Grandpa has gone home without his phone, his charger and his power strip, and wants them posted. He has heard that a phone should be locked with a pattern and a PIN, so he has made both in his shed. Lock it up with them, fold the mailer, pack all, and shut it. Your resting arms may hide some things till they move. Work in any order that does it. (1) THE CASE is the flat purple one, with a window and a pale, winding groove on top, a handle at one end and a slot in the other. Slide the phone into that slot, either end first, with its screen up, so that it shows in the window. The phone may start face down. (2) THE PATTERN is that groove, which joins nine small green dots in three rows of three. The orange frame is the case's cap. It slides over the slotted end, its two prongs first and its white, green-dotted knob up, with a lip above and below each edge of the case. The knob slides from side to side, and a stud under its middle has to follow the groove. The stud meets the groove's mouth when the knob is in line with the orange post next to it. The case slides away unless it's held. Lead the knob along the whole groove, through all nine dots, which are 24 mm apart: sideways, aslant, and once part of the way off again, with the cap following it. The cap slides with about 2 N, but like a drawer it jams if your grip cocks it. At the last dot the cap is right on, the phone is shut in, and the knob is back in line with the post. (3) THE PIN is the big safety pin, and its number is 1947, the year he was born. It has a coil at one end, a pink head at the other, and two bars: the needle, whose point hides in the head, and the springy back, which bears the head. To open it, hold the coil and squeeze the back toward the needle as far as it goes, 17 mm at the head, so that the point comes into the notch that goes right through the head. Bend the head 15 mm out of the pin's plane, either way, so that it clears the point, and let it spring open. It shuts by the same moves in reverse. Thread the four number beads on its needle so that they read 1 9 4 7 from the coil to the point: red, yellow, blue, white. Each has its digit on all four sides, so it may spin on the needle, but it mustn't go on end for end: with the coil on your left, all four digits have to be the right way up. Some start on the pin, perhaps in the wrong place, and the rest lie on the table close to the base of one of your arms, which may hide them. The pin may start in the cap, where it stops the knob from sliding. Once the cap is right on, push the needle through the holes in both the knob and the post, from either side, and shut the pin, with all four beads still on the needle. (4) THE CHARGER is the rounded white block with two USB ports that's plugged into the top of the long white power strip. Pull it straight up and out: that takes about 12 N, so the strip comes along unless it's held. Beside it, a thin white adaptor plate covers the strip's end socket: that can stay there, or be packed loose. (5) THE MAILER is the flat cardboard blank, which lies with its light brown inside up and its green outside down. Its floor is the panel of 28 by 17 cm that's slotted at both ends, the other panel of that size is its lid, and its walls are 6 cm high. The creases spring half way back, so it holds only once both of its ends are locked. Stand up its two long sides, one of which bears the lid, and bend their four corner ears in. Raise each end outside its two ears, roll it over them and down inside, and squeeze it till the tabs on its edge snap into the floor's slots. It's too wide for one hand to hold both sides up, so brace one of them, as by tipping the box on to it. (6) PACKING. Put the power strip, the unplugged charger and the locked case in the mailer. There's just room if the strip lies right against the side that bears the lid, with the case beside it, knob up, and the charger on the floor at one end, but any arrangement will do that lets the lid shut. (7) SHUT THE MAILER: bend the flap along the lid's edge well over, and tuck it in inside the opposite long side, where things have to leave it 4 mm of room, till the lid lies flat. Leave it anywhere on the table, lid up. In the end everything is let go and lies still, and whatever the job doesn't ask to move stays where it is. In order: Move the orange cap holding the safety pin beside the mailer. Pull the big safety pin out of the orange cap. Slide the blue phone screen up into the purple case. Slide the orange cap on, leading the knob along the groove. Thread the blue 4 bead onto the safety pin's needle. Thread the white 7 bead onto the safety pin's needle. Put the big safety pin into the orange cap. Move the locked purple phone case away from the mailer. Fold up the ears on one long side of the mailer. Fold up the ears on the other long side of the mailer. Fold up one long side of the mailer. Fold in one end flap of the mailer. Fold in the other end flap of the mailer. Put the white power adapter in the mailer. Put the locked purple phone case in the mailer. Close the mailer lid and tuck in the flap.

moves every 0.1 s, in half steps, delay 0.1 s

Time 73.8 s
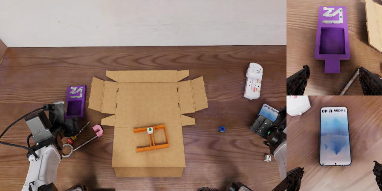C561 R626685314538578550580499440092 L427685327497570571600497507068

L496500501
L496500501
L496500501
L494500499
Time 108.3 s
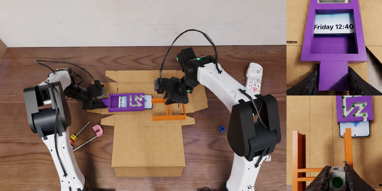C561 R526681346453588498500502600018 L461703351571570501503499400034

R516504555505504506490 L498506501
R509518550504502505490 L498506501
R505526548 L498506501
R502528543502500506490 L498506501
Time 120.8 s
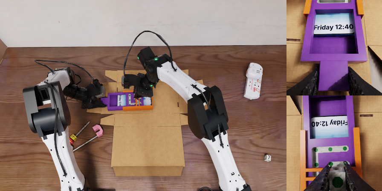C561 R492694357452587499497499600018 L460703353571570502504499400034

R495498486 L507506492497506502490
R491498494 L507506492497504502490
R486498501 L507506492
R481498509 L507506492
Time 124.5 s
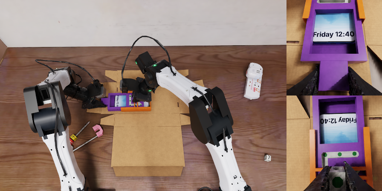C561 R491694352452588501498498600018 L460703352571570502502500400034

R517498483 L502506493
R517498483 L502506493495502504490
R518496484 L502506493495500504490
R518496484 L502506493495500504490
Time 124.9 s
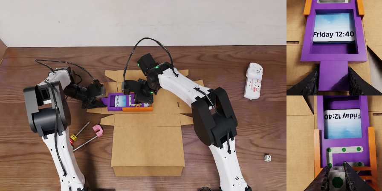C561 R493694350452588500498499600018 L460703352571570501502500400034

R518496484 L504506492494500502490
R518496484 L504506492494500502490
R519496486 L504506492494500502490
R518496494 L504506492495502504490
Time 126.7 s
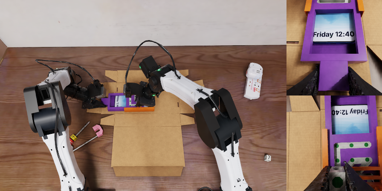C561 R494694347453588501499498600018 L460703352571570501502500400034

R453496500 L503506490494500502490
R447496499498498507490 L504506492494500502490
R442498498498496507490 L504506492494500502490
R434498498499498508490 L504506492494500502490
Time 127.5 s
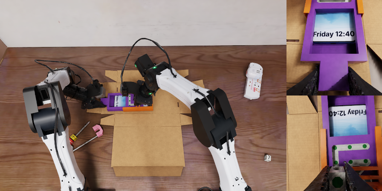C561 R492694348457590500499500600018 L459703352571570502503499400034

R423500492498498514490 L512506493495504504490
R426500504499498516490 L516506491494504502490
R426500517497498517490 L516506491494504502490
R428500527499498518490 L517506493497504502490
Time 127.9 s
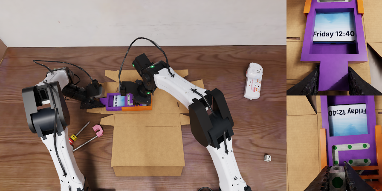C561 R491694349458591499499500600018 L458703353571571503504499400034

R432500535500498517490 L520506490496506501490
R435500530501500519490 L523506488496508501490
R437500536501502519490 L527506486496510501490
R442500540501504519490 L531506485496512501490
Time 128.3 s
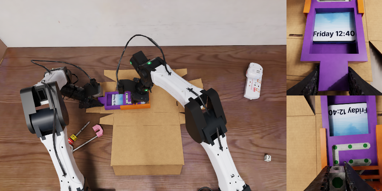C561 R489694351459591497496502600018 L456703354570571505507500400034

R443500544503504520490 L533506484497512500490
R448500538503506520490 L537508480496514498490
R452500540503508520490 L541508478496516498490
R453500544503508520490 L542506477496516498490
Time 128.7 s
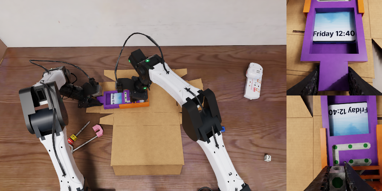C561 R488694353460591495494502600018 L455703355569572506509500400034

R454500549503510520490 L542508477496516498490
R453500551503510520490 L544508475496518498490
R457500549503512520490 L546508474496520498490
R457502546505514521490 L546508474498520497490
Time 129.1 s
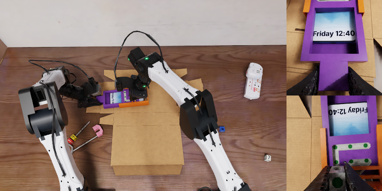C561 R487694354460591493491503600018 L454703355569572507512499401034

R459500542504514519490 L549508472498522497490
R459502539504514519490 L549508469498522497490
R461500541504514519490 L549508469498522497490
R461500538504516519490 L549508469498522497490
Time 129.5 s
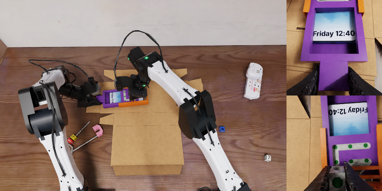C561 R487694354459591493491503600018 L454703356569572508512499401034

R459500539504516519490 L549508469498522497490
R461500538504516519490 L549508469498522497490
R461500538504516519490 L549508469498522497490
R474502519504514519490 L549508469498522497490
R488502497504514519490 L549508469498522497490
R499498478502512516490 L552508467496522495490
R506498468497510510490 L552506467496522495490
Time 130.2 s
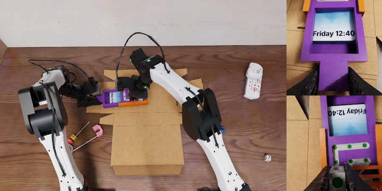C561 R487694354454589499494498600018 L454703356568573508511500401034

R509498464495506506490 L548506467494520495490
R506496478495504506490 L534506472495514496490
R511496485495504504490 L522506476496510495490
R515496487495502504490 L519506479495508496490
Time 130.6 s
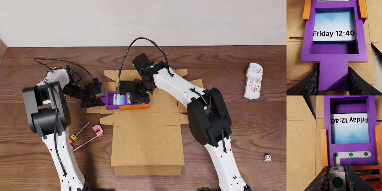C561 R489694350452588500495498600018 L458703354569573503505500400034

R519496486495502504490 L519506479495506496490
R516496491 L516506481495506496490
R517496493 L515506484495504496490
R521496492 L514506485495504496490
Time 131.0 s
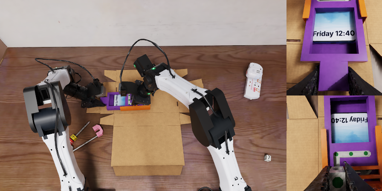C561 R490694349452588500497498600018 L459703353569572502503500400034

R525496490 L512506486495502496490
R525496487 L511506487495502496490
R522496489 L508506487
R519496491 L506506488
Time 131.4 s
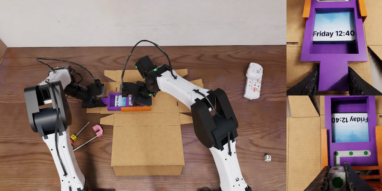C561 R491694348451587500498498600018 L460703353569572501501500400034

R515496494 L505506489
R515496494 L503506490
R515496494 L505506489
R515496494 L503506490
R515496494 L503506490
R515496494 L503506490
R515496494 L503506490
R515496494 L503506490
R515496494 L503506490
R499496496497500502490 L503506490
R484496499497504502490 L503506490
R478496501497506502490 L503506490
R472496503497506502490 L503506490
R465496503497504502490 L503506490
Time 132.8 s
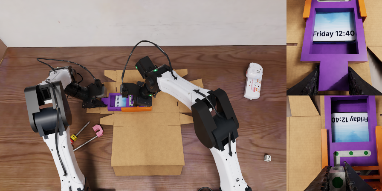C561 R491694347452588501499498600018 L460703353569572500501500400034

R461494504 L503506490
R459496505499500506490 L503506490
R461496504498500507490 L503506490
R460498502498500507490 L503506490
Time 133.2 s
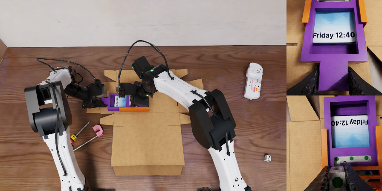C561 R489694347454589501500499600018 L460703353570572501501500400034

R455498503498500507490 L503506490
R457498502498500507490 L503506490
R467498502498500507490 L503506490
R475496503498500507490 L503506490
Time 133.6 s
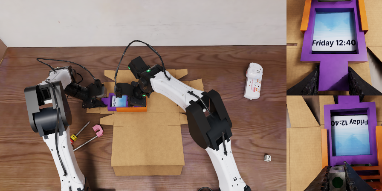C561 R485694347454589501500499600018 L460703353570572501501500400034

R478496504498500507490 L503506490
R478498504498500507490 L503506490
R478496504498500507490 L503506490
R478496504498500507490 L503506490
R478496504498500507490 L503506490
R478496504498500507490 L503506490
R478496504498500507490 L503506490
R482498503498500507490 L503506490
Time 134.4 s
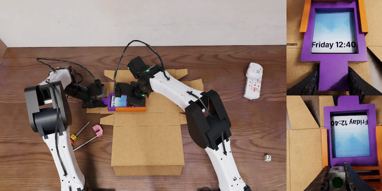C561 R484694347453588501500499600018 L460703353570572501501500400034

R488498501 L501506492
R493498500 L503506490
R493498500 L503506490
R493498500 L503506490
R493498500 L503506490
R494498502 L503506490
R493498508 L503506490
R494498512 L503506490
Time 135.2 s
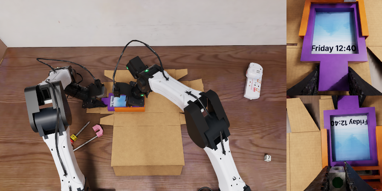C561 R484694347453588500501500600018 L460703353570572501501500400034

R493498518 L501506492
R494498522 L501506492
R494498526 L503506490
R495498531 L503506490
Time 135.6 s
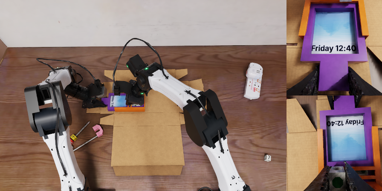C561 R484694350453588500501500600018 L460703353570572501501500400034

R495498534 L503506490
R495498534 L503506490
R496498525 L504506492
R496498522 L504506492
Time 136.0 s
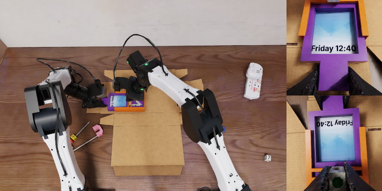C561 R484694354453588500501500600018 L460703353570572501501500400034

R497498520 L504506492
R496498522 L504506492
R496498522 L504506492
R496498522 L504506492
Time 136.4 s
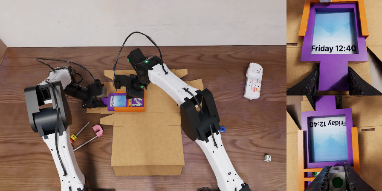C561 R484694357453588500501500600018 L460703353570572501501500400034

R497498520 L504506492
R497498517 L504506492
R497498510 L504506492
R498498507 L504506492
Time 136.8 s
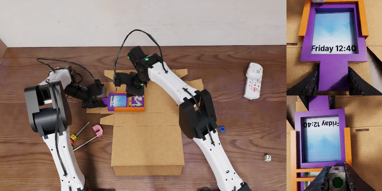C561 R484694359453588500501500600018 L460703353570572501501500400034

R498498507 L503506490
R496498505 L504506492
R496498505 L504506492
R496498505 L503506490
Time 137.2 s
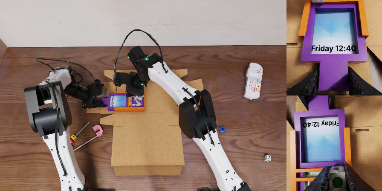C561 R483694359453588500500501600018 L460703353570572501501500400034

R496498505 L504506492
R496498505 L504506492
R501500502501500502522 L502502496497500500539
R503500498500500500522 L500500500500500500539
R505502496499500498518 L500498500500500500530
R512504499 L500498503
R520484503 L495474504
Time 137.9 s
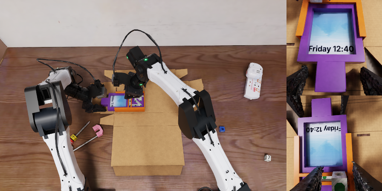C561 R481694359450587499500501600039 L461703352570571499501498400072

R522464506502502493500 L490452503
R528430512506502498500 L485426506
R533406515510502500500 L480402517511500502500
R560390508510506500500 L473370517520500500500
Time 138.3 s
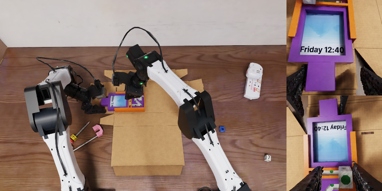C561 R483689355453588494500506600039 L460700348570571492500489401072

R578370505514508502500 L463346510523498501500
R612386495517526500500 L447356484527484503500
R637406484520544500500 L435378465532472506500
R650442468516558498500 L431426432522460506500
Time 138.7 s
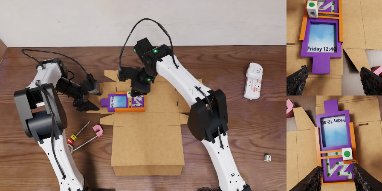C561 R494677353450587502509503600039 L454685343569572498507491401072

R657472460511566495500 L433464418514452505500
R659492461507572492500 L435488411507448502500
R662500461506574491500 L437492410505446504500
R661500462507576492500 L435492414506446505500
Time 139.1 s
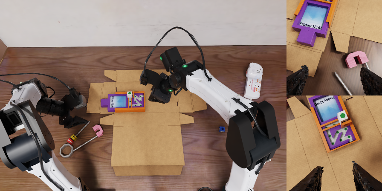C561 R515676345453586520539501592039 L442687327565574517533493406072

R659502463511576495500 L433492415508446507500
R659508463512576496500 L432496413508446507500
R658514462512576496500 L430500415508446507500
R659520461509576496500 L430502415509448509500
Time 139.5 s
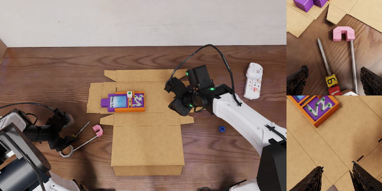C561 R537678337461584538569499572039 L432691310555576534560492421072

R658522459510576497500 L429504416508450511500
R655526459512576496500 L451494449511468512500
R651532457512574496500 L471484484512488513500
R650540455513572498500 L483476507512500513500
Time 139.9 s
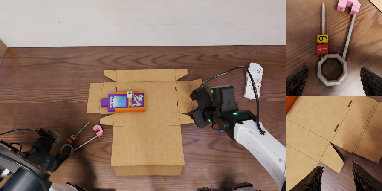C561 R557683330475581553590500543039 L424695298546577544576490436072

R649546453513572498500 L487476512514500512500
R647550450512570499500 L487476512514500512500
R643554448512568499500 L487474512513500511500
R602536460508548497500 L488474514513500511500
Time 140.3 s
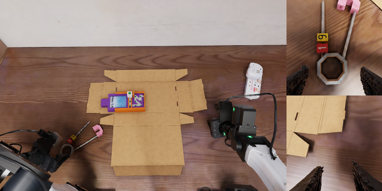C561 R579691324493576565600502509039 L424695298546577544576491436072

R559520472501528494500 L488474514513500511500
R533502488503516490500 L488474514513500511500
R527498493503512490500 L487474512513500511500
R527498490503510490500 L487474512513500511500
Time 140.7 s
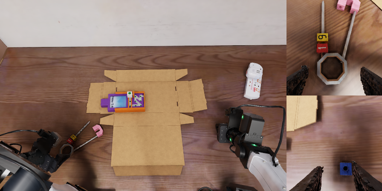C561 R583693321497576565600504500039 L424695298546577544576491436072

R527498490503510490500 L487474512513500511500
R526498491502510489500 L488474514513500511500
R526500491502510489500 L488474514513500511500
R527498490502510489500 L489478513511500509500
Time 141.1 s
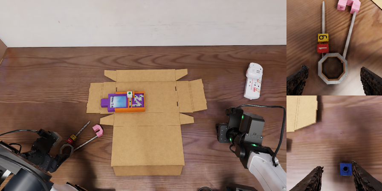C561 R583693321497576565600504500039 L424694298545578545576493436072

R527498490502510489500 L491482511510500507500
R527498490503510488500 L491482511509500506500
R527498490503510488500 L491482511509500506500
R527500490502510489500 L491482511509500506500
R527502490502510489500 L490482510509500506500
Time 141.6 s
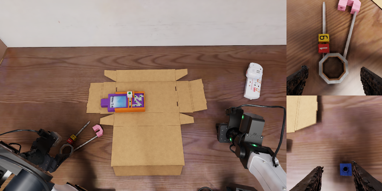C561 R583693321497576565600504500039 L424694298545578545576493436072

R527502490502510489500 L490482510509500506500
R527502490502510489500 L491482511509500506500
R527502490502510489500 L491482511509498506500
R527502490502510489500 L491484511509498506500
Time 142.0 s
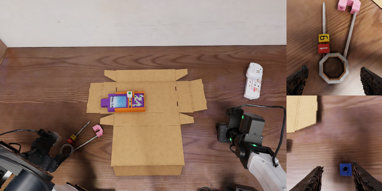C561 R583693321498576565600504500039 L424694298544578545576494435072

R523500491501508492500 L493484510508498504500
R518498494501504492500 L493486510507498502500
R510500497 L493486510507498502500
R506502495 L493486510508498504500
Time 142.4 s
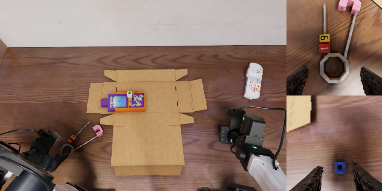C561 R585693320501575566600501497039 L423694298544578545576495435072

R505502496 L493486510508498504500
R505500496 L493486510507498502500
R504500499 L493486510507498502500
R504500499 L493486510507498502500
R506516498508502497500 L500506510507494502500
R506528498512502496500 L504520509507492502500
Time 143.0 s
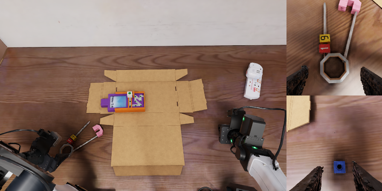C561 R586693321502572569600500496039 L422694299542578546576498435072

R505542489509502499500 L515530504506490498500
R504538485 L517518503504490495500
R503532488 L514514505502492493500
R501526494498502501500 L509514509504492495500
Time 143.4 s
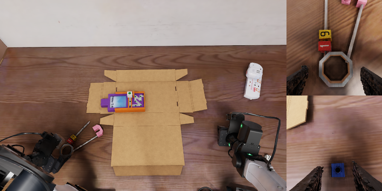C561 R586697321504569572600499496039 L423699298539578548578499438072

R502526496 L510516507502494493500
R500524493 L514514505501496492500
R501522494 L515514507501498492500
R499520496 L515514507501498492500
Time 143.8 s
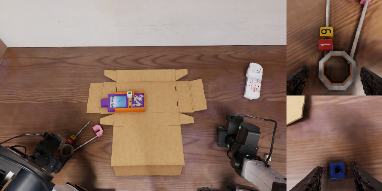C561 R587700321504568573600499495039 L423702299537578550579501439072

R499522496 L515516507501498492500
R501522494 L514516505501498492500
R501516494 L514510505500498493500
R501512494 L512504503500498493500
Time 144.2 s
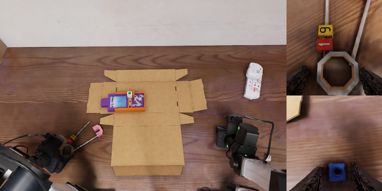C561 R587703321504569573600499495039 L424704299538578549579500439072

R501506494 L511502505501498494500
R502506496 L510502503501498494500
R501506494 L510502503501498494500
R499506496 L510502503501498494500
R499506496 L510502503501498494500
R502506496 L510502503501498494500
R502506496 L510502503501498494500
R502506496 L511502502501498494500
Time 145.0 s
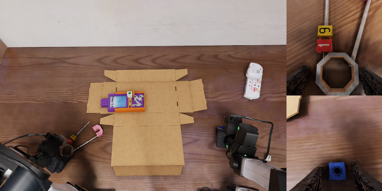C561 R587703321504569572600500495039 L424704300538578550580500440072

R502504496 L508502501
R502504496 L507502500
R500504497 L506502498
R499504496 L504502499
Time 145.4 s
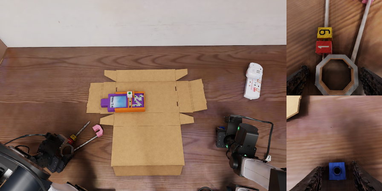C561 R587703321504569572600500495039 L424704300538577551580499440072

R500504497 L504502499
R502504496 L504502499
R502504496 L504502499
R500504497 L504502499
R499504496 L504502499
R500504497 L504502499
R502504496 L503502498
R502504496 L503502498
R502504496 L503502498
R500504497
R500504497
R500504497
R502504496
R502506496500502500460 L500502497497500500460
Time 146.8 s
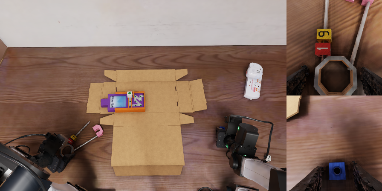C561 R587703321504569572600500495039 L425704300539577551580499440072

R501506494500502500460 L500500497497500500460
R501508494497502500482 L498500497498500501460
R502508493496502501481 L498500497498500501460
R504506495497502500481 L498500497498500501460
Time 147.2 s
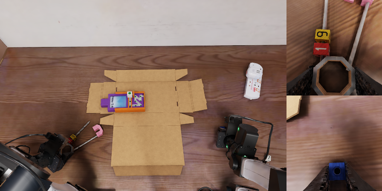C561 R587703321504568573600500495019 L425704300539576551580499440052

R502506496 L498500497
R502492496493500500490 L496476498
R505478496488502501490 L498452497
R509474499468500501490 L510416510502508506490
R512472506454500499490 L514386532509514513490
